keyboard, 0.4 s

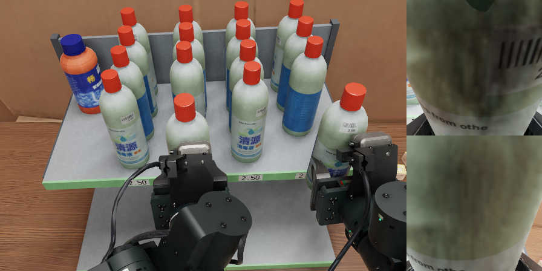R 178 429 327, -11 19 98, 99 -1 11, 58. L -38 427 317, -5 23 97, 100 0 5, 57. Camera 793, -3 74 67, 100 5 0

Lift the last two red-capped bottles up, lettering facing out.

R> d5 f11 w75 e2 x40 L> a3 f10 w74 q1 x41
